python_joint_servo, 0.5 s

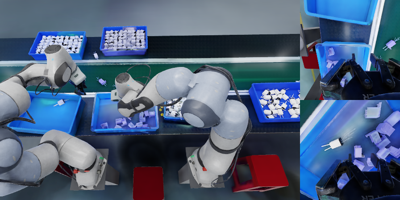R joints 57 15 -1 -129 1 144 -83, 311 108 98, 2 1 -100, -67 -75 -1, 55. L joints -24 -34 30 -154 16 124 78, 370 369 238, 3 -4 -100, 100 7 3, 45. Camera -187 -21 1097, 49 0 -87, -2 -100 -1
right.servo_j([0.986, 0.254, -0.018, -2.248, 0.009, 2.520, -1.451])
right.gripper.move(0.055)
left.servo_j([-0.428, -0.595, 0.526, -2.688, 0.285, 2.170, 1.364])
left.gripper.move(0.045)

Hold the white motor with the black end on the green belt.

right.servo_j([1.008, 0.299, -0.006, -2.238, 0.004, 2.543, -1.402])
right.gripper.move(0.056)
